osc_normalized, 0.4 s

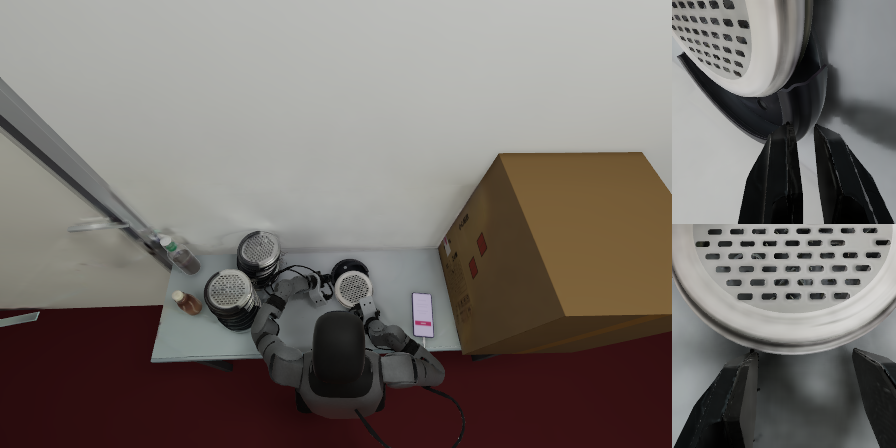R 230 -84 20, 65 22 -73, 33 -94 0, 50. L 344 44 35, 41 -58 -71, -5 76 -65, 10. Camera -81 24 1197, 50 0 -87, 1 -100 1

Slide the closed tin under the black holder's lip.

[0.138, 0.026, 0.013, -0.001, -0.005, 0.026, -0.25, 0.000, 0.001, 0.000, 0.000, 0.000, 0.000, 0.78]
